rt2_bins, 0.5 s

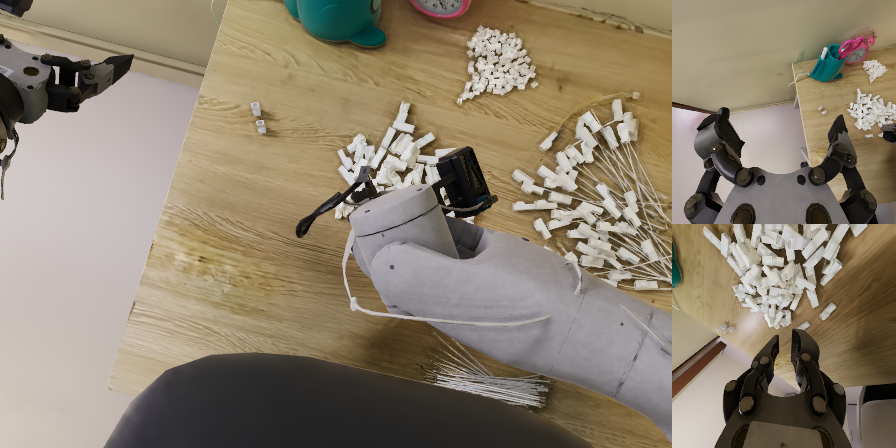R 365 18 70, 24 16 -96, -75 -60 -29, 16. L 435 336 273, 80 -10 -59, -14 -99 -2, 121. Camera 188 11 1041, 17 4 -98, 25 -97 0

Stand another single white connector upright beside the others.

0 113 101 116 147 178 87 221 128 128 128 128 128 128 0
